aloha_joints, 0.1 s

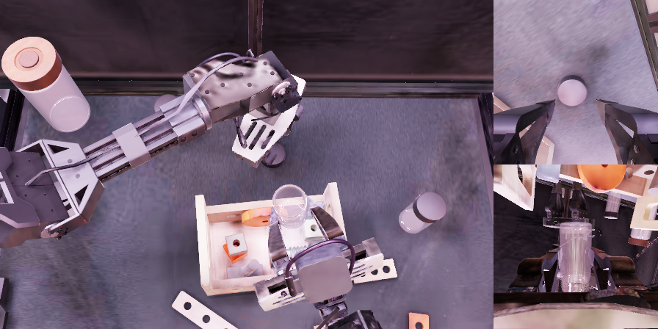R joints 9 15 27 93 -75 -58, 156 -50 181, 93 30 -20, -34 93 -15, 36. L joints 31 54 -50 1 83 -120, 306 -41 44, 3 -5 -100, 86 -51 5, 52. Camera -6 5 752, 36 0 -93, 0 -100 0
[0.549, 0.939, -0.872, 0.010, 1.453, -2.087, 0.98, 0.156, 0.255, 0.477, 1.624, -1.311, -1.009, 0.68]

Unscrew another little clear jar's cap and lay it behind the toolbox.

[0.547, 0.969, -0.893, 0.010, 1.470, -2.097, 1.00, 0.156, 0.255, 0.477, 1.624, -1.311, -1.009, 0.00]
